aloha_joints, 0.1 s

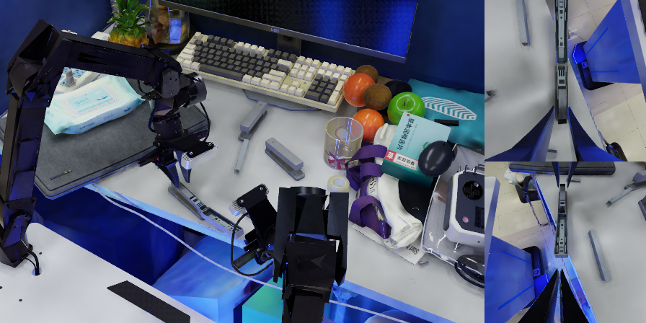R joints 27 84 29 4 -34 -36, 239 -73 43, 20 73 -65, 96 -27 -1, 0. L joints -21 110 79 -61 23 85, 299 123 46, -20 -36 -91, -96 27 10, 19. Camera -461 -510 1024, 61 39 -69, 54 -84 0
[-0.367, 1.920, 1.374, -1.059, 0.394, 1.492, 0.22, 0.467, 1.458, 0.511, 0.073, -0.599, -0.626, 0.00]

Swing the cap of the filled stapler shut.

[-0.270, 1.894, 1.409, -1.153, 0.464, 1.606, 0.22, 0.467, 1.458, 0.511, 0.073, -0.599, -0.626, 0.00]
